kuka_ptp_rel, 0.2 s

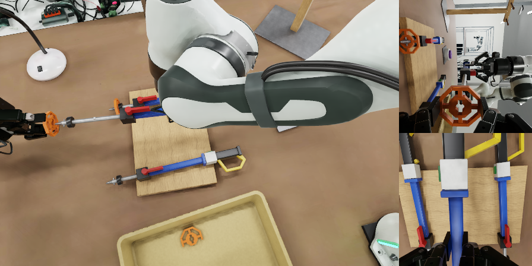R joints 46 28 2 -95 5 129 141, 458 6 186, 1 12 -99, -100 9 0, 19. L joints 27 38 -23 -118 -68 95 61, 498 314 179, -13 -99 0, 0 0 100, 59. Camera 156 3 778, 35 -8 -93, -24 -97 0

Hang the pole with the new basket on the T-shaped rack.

R: GRIP(0.0)
L: PTP_REL {A1 -0.74, A2 -0.11, A3 -0.69, A4 -0.57, A5 -1.05, A6 1.07, A7 0.30}
L: GRIP(19.4)
